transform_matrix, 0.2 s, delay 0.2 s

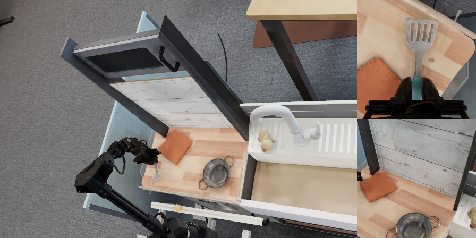R 230 206 47, -1 0 -100, -45 89 1, 16. Camera -9 -502 913, 35 56 -75, 21 -83 -52
matrix: -0.893 -0.450 -0.013 0.230 -0.450 0.893 -0.001 0.206 0.012 0.005 -1.000 0.047; gripper: 0.016

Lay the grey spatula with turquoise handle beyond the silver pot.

matrix: -0.902 -0.431 -0.002 0.232 -0.431 0.902 0.006 0.203 -0.001 0.006 -1.000 0.049; gripper: 0.000
